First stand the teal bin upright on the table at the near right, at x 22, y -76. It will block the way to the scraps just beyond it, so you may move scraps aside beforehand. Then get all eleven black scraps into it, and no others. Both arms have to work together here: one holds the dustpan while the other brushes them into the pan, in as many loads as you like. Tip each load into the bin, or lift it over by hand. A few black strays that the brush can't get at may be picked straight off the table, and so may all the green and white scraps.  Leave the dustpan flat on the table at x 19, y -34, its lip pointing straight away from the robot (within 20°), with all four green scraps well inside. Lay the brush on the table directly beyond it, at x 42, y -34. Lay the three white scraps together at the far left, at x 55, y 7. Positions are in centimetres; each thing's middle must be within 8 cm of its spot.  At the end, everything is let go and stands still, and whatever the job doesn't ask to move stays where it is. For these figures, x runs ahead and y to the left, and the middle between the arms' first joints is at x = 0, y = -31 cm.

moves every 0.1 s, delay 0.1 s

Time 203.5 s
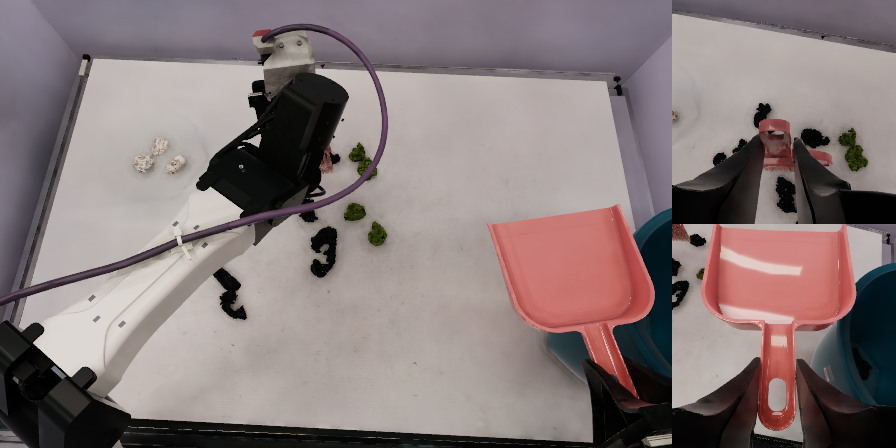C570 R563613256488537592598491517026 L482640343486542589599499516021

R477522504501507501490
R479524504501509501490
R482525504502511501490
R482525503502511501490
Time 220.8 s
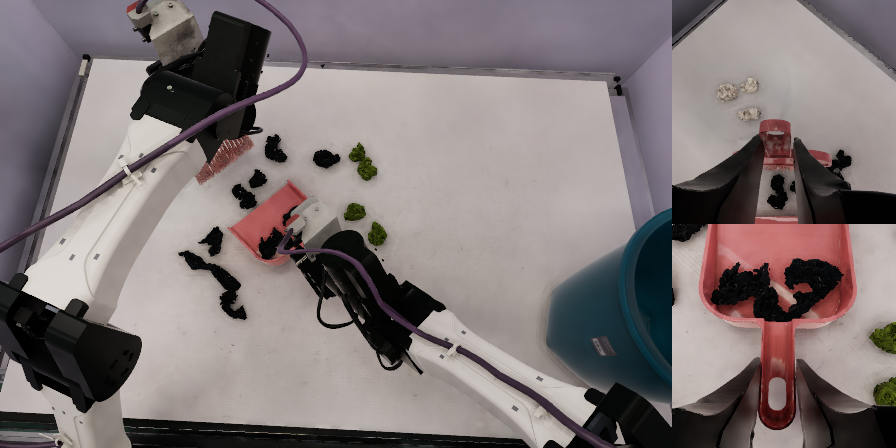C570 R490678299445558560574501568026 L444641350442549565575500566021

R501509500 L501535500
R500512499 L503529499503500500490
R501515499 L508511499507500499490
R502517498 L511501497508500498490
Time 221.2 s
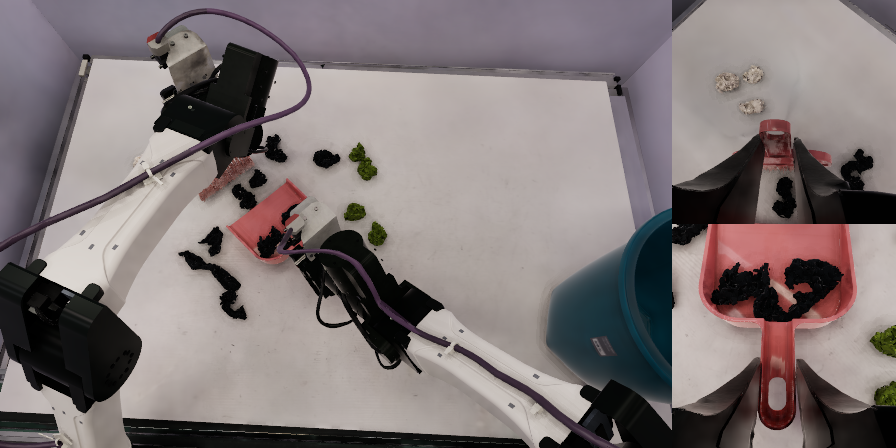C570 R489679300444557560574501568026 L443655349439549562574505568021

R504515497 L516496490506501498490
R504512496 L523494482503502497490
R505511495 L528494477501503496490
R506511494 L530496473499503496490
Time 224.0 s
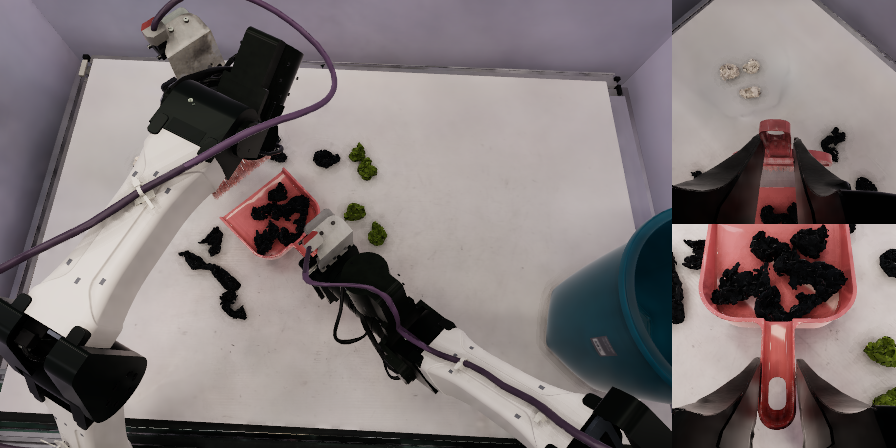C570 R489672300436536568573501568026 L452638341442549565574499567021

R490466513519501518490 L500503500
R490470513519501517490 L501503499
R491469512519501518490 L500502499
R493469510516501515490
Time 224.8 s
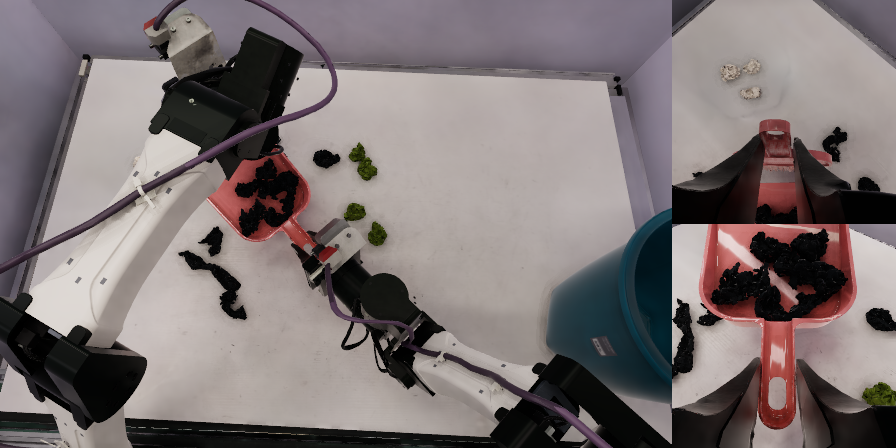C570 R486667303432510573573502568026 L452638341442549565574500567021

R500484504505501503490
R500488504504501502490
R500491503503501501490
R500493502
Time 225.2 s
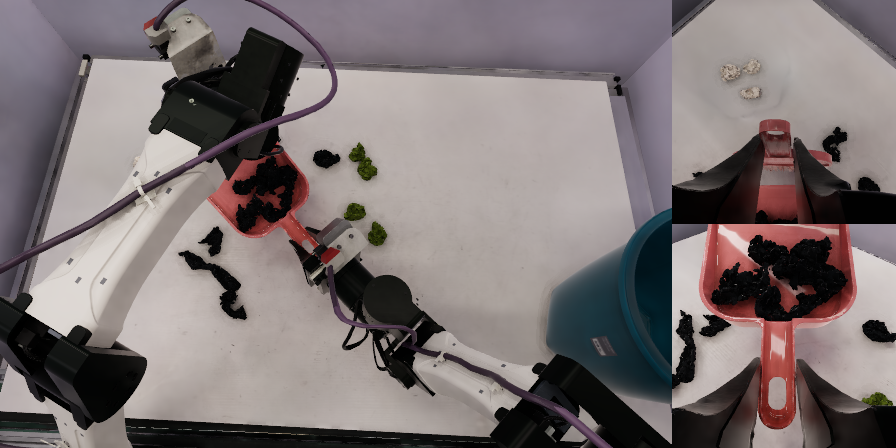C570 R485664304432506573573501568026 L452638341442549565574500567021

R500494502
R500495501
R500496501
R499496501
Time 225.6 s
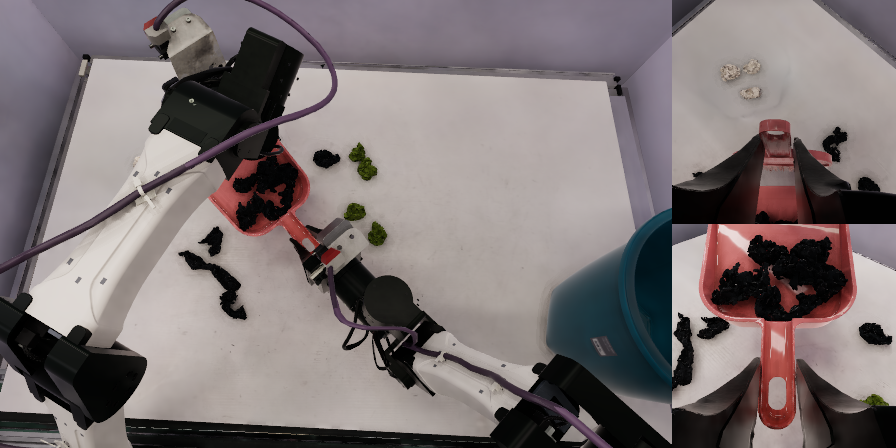C570 R486664304433505574574500568026 L452638341442549565574500567021

R499496501
R499496500
R499496501
R499496500
R499496501
R499497500
R500496501
R499497500
R509486497499503501490 L493496492
R518475492499505500490 L485492484501500501490
R522473491498505500490 L484488482
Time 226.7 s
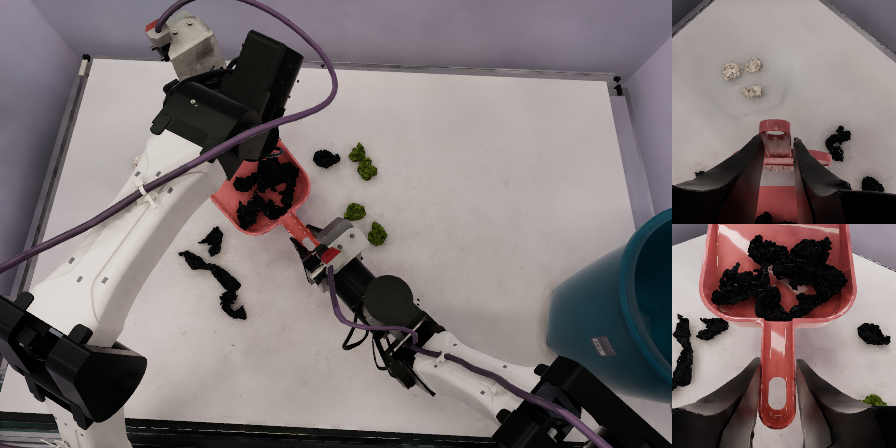C570 R487660304434504575575500566026 L451643339441551562574506567021

R530480487497507499490 L480474479508500499490
R535499485494508496490 L476463479512500497490
R539506483492510496490 L471470473510500498490
R544505485492512496490 L468476473509500500490
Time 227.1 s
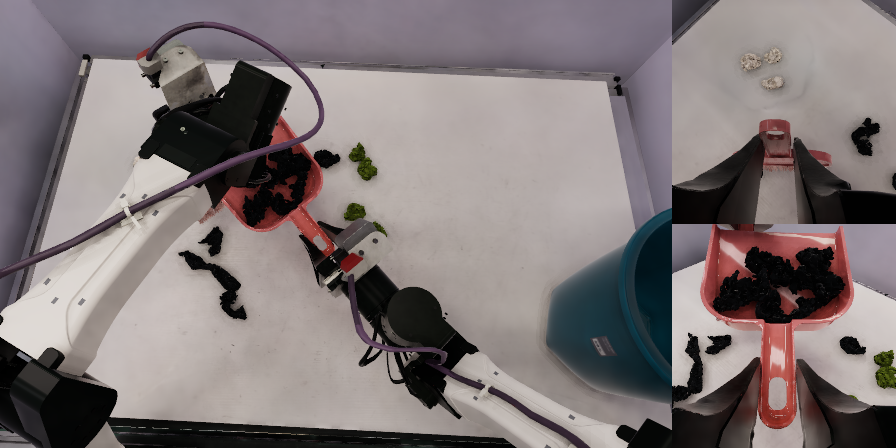C570 R494647299437501578578500563026 L444643330440551562574506567021

R544504484491511496490 L470480476510501500490
R543507484491511496490 L472482477510501500490
R543509485490511496490 L472484478510501500490
R544514485489512494490 L473486479511501499490
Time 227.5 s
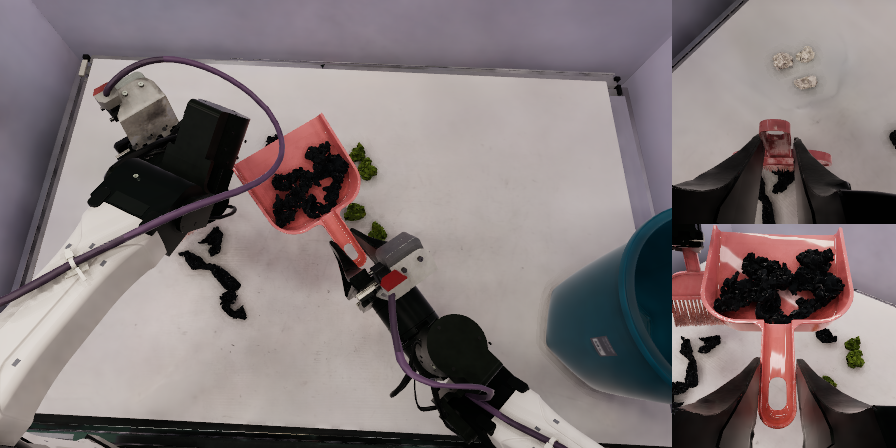C570 R505637294445499583583502555026 L434644321439549562574507567021

R544519485488512493490 L482485488510501499490
R543520485487512493490 L491482498509502498490
R543521486487511493490 L500479507509502498490
R542523486487511492490 L501483507507502498490
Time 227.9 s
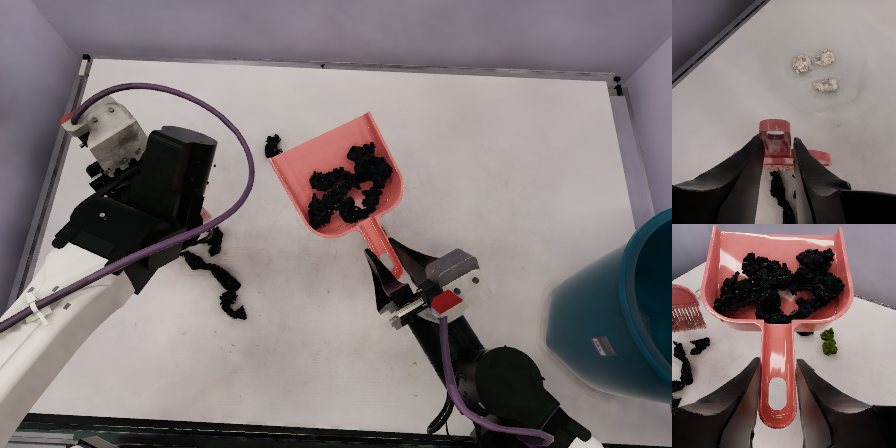C570 R516630288453499588588504547026 L429644317439546564574505567021

R542524486487511492490 L500484505506501498490
R541523486486511492490 L500485503505501498490
R540521487486511492490 L500486503505501498490
R540518488487512493490 L500487502504501498490
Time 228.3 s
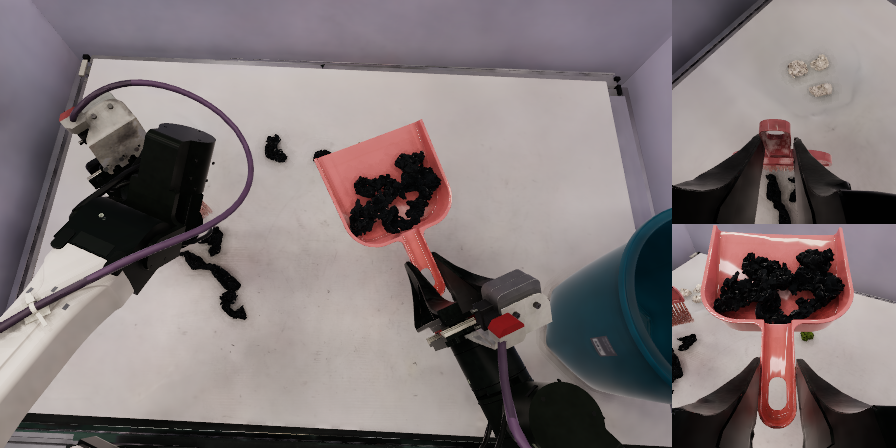C570 R529627283462504592592504538026 L429643318439545565574503567021

R538511488488511494490 L501491502503501498490
R538506488489511495490 L502497501
R538503488489511495490 L502500502
R538503488489511495490 L502501501
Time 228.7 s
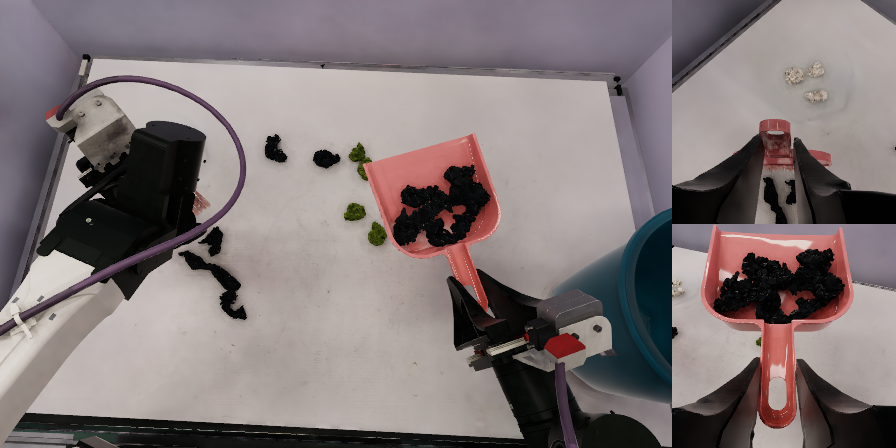C570 R540622277471507595596505529026 L429640318440544567574500567021

R537505488488511495490 L502501501
R537506488488511494490
R536506488488511494490
R536505487488511495490
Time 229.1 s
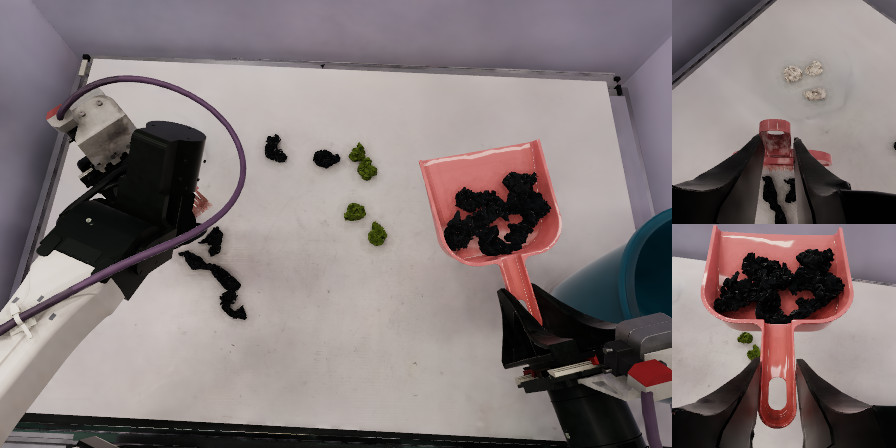C570 R552615272481509598598506519026 L429640318440544567575500566021

R536503487489511495490
R535504488489511495490
R535504488488510495490
R534503488488510496490
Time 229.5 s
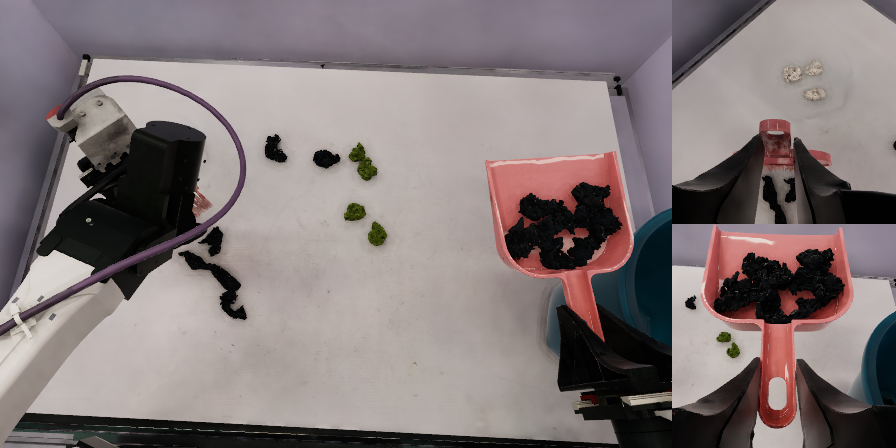C570 R564609267493511599600505506026 L429640318440544567575500566021

R532504487487510497490
R528506486486509498490
R528510486484511498490
R529512486483514499490
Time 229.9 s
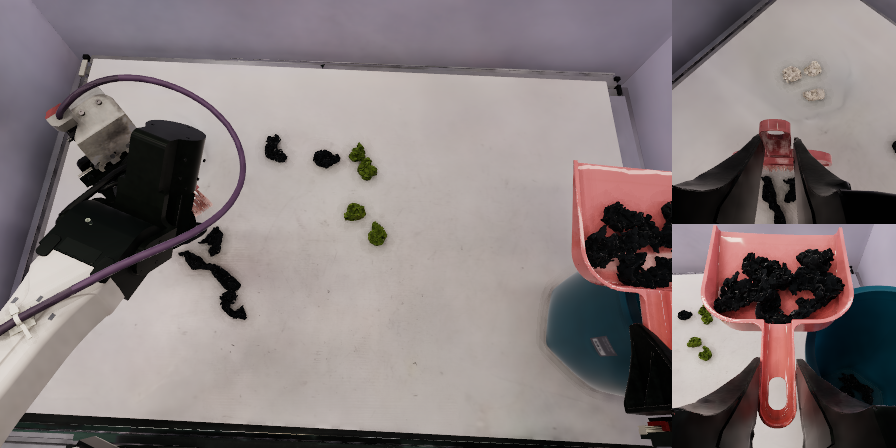C570 R578603260511514598599506488026 L429640318441544567575500566021

R529515488482515500490
R530517491480517501490
R533519492479518502490
R531518493479517503490
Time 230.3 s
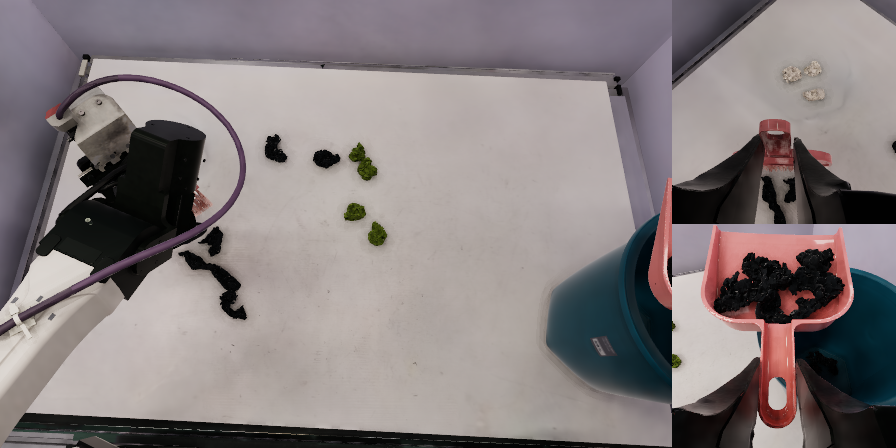C570 R590601252535522591593505463026 L429640318441544567575500566021

R527517494479513505490
R521515497480509507490
R512514501480503509490
R507514503479500511490
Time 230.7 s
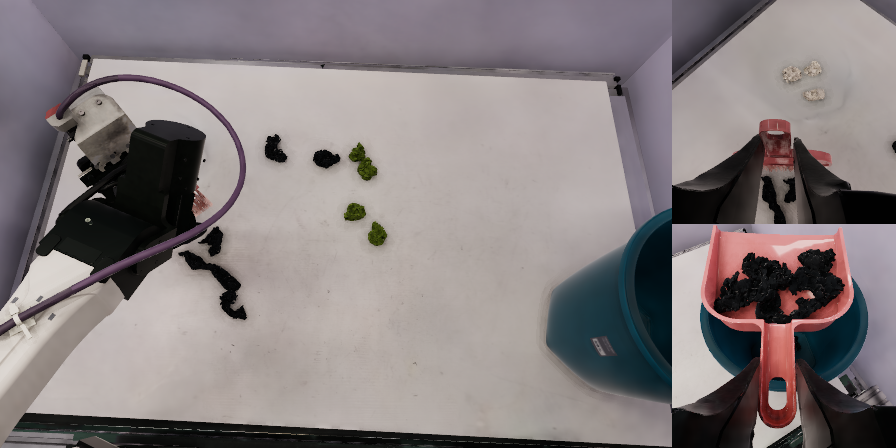C570 R600599246554533577582501442026 L429640318441544567575500566021

R500514505479496513490
R498513503478496514490
R498518502477497515490
R497523502477497515490
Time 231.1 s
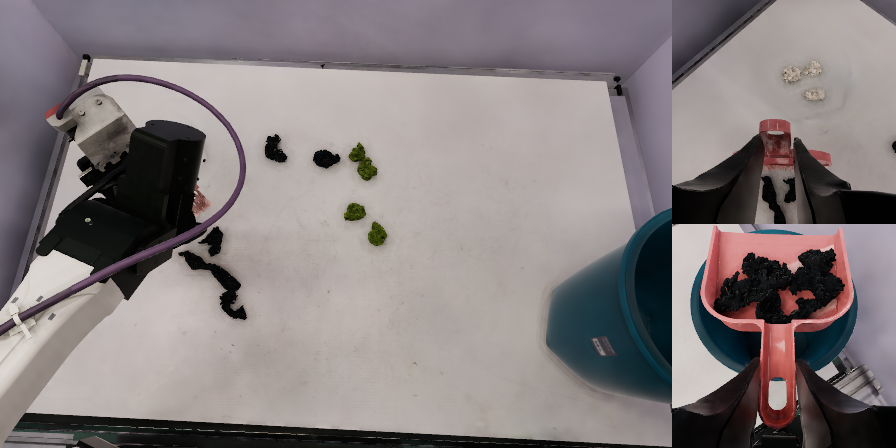C570 R600596247550547573583499444026 L429640318441544567575500566021

R498533505476498516490
R500540506475498516490
R502545509476498516490
R504545510478500514490
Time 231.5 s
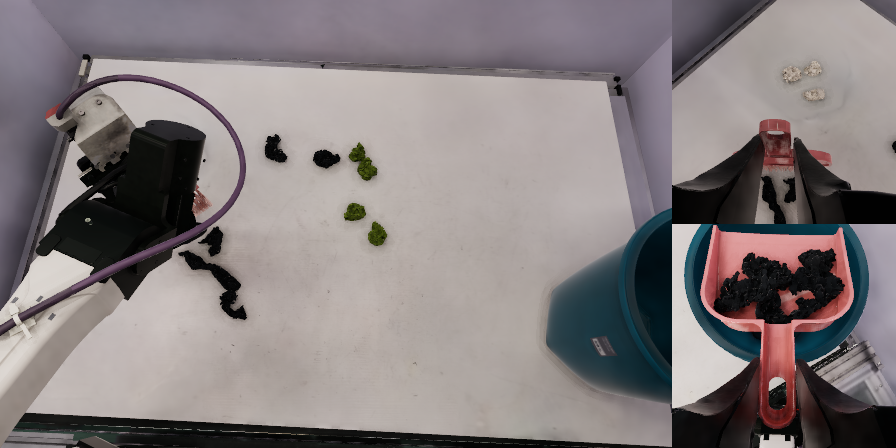C570 R600602248543564564584500445026 L429640318441544567575500566021

R504541510481500513490
R502535507484500510490
R502533506485500510490
R501532505485500510490
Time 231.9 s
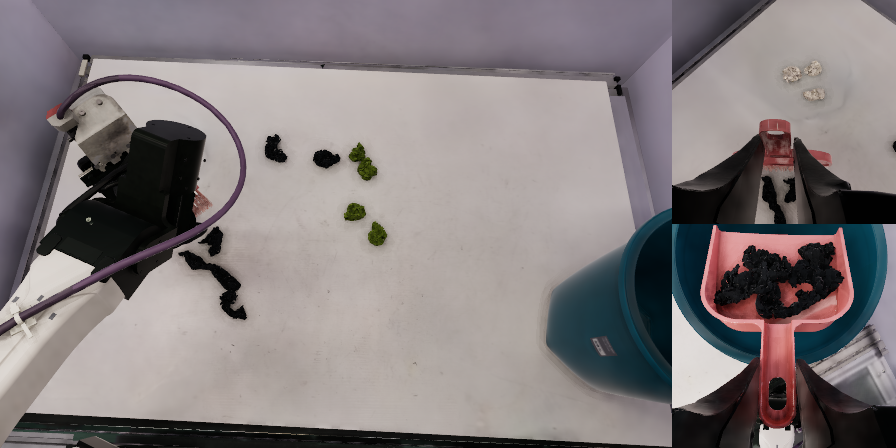C570 R602608250538572558584499445026 L429640318440544567575500566021

R501534505485500510490
R500533504485500510490
R500532503486500509490
R500530503487500509490
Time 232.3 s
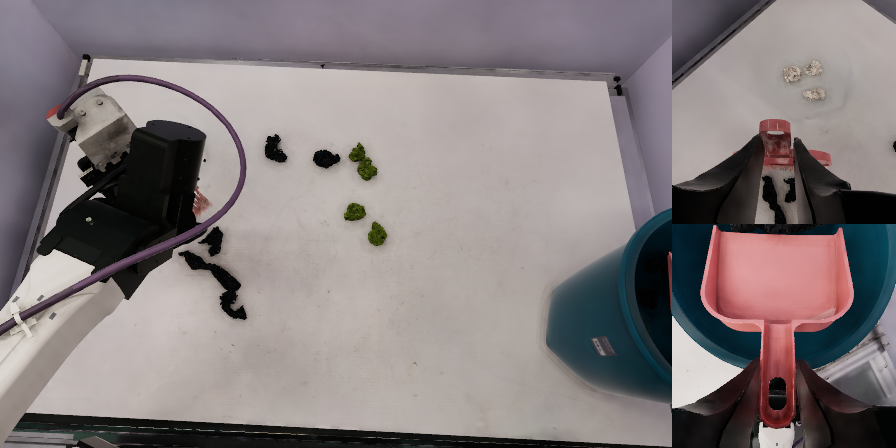C570 R603612251536576554584499445026 L429640318440544567575500566021

R499530503486500509490
R499529503487500509490
R499526502488500508490
R498524500489500508490
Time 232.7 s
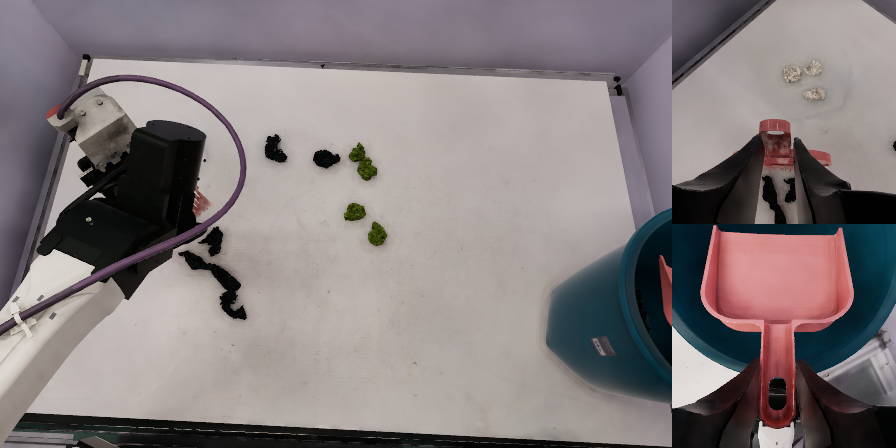C570 R603614252534579551584499445026 L429640318440544567575500566021

R498521500490500507490
R498521500490500507490
R498521500490500507490
R498521500490500507490
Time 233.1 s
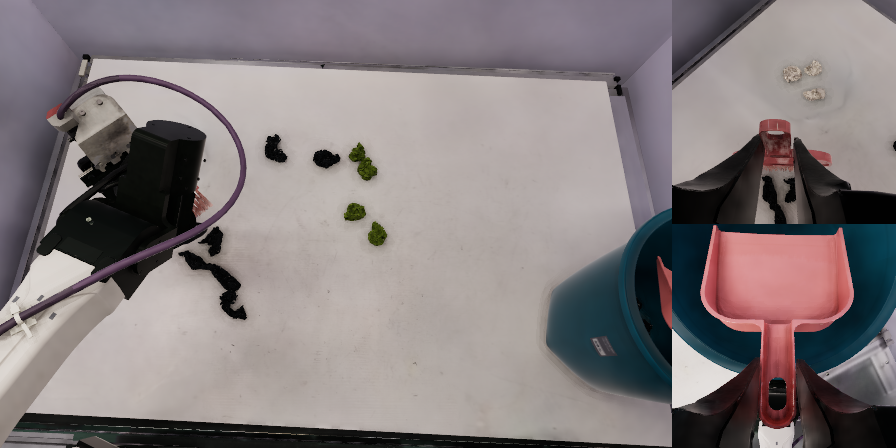C570 R603615252533580551584499445026 L429640318440544567575500566021

R497519499491500506490
R497513498494500505490
R497505498498500502490
R498500498
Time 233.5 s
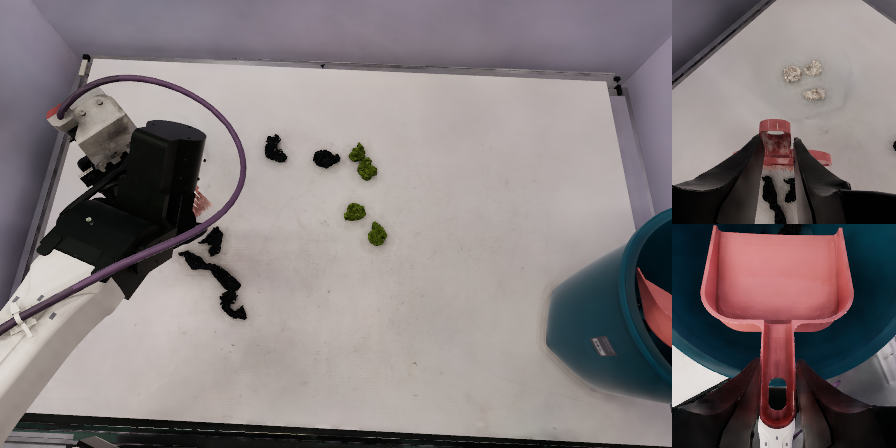C570 R603620252528585544584500446026 L429640318440544567575500566021

R499499499
R499498499
R499498499
hold
hold
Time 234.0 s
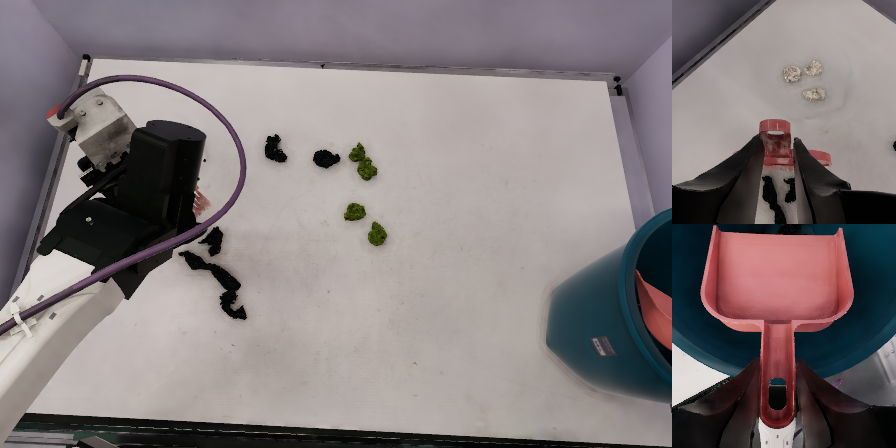C570 R603620252529585544584500446026 L429640318440544567575500566021

hold
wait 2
R497484496507500496490
R494468490514500492490
R492455487520501488490
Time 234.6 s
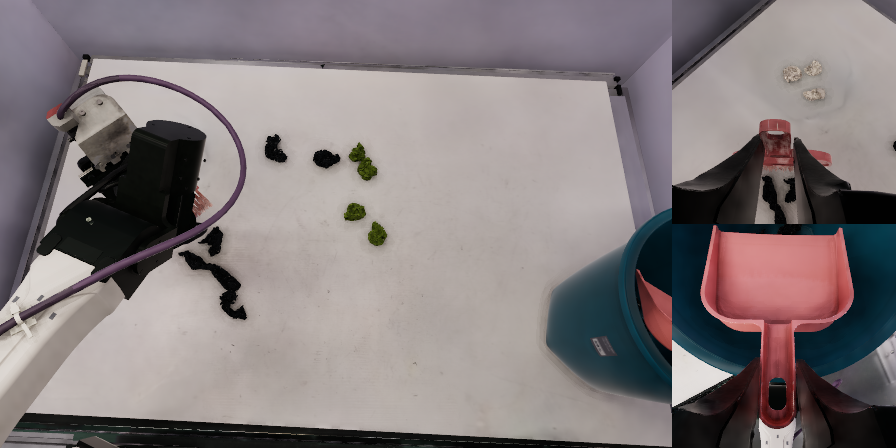C570 R602619251530584546584500446026 L429640318440544567575500566021

R492445487525500485490
R495452493526500485490
R500463500526500485490
R503475510524498486490
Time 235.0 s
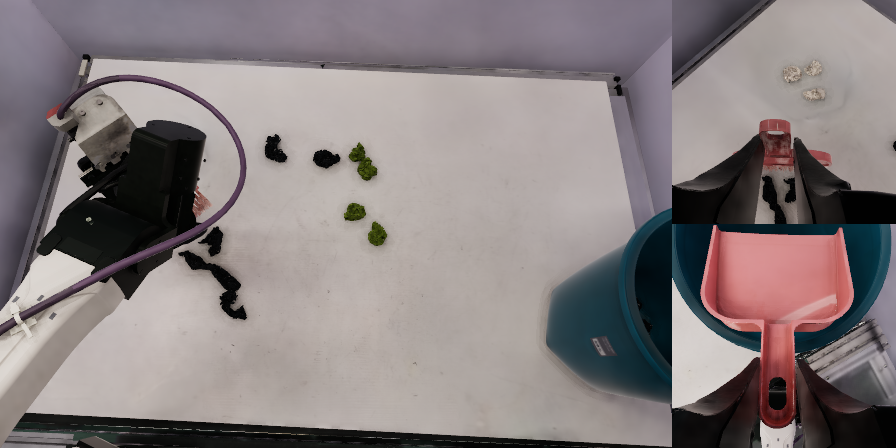C570 R598606245541565564584500445026 L429640318440544567575500566021

R504484517524497487490
R498485523520491489490
R491483526518487490490
R479478527515480493490
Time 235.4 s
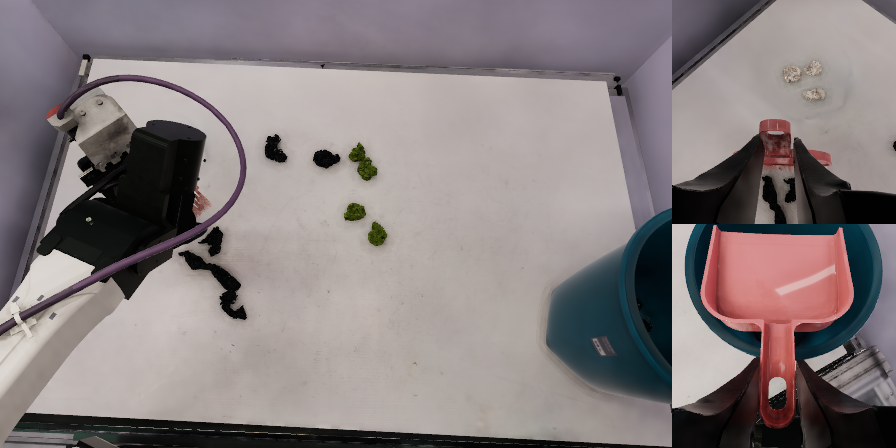C570 R596606246543551575586501449026 L429640318440544567575500566021

R470479526512477495490
R468482520509477498490
R466486517507477499490
R468491512505479499490
